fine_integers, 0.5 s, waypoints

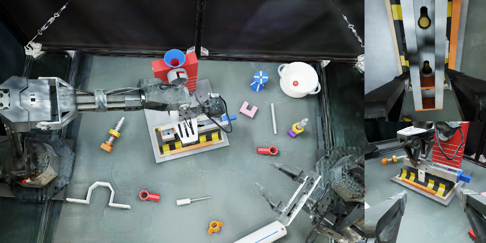R -22 -186 162, 60 80 -6, 80 -60 3, 60. L 122 46 82, 1 0 -100, -96 -29 -1, 40. Camera -180 24 943, 36 2 -93, 5 -100 0
-2175,-18566,16226,-17185,-8912,-16431,6000,12180,4627,8168,-25247,18671,-130,3991

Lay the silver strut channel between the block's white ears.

-2161,-18550,16216,-17235,-8909,-16421,6000,12108,4707,7399,-25279,18567,-14,0
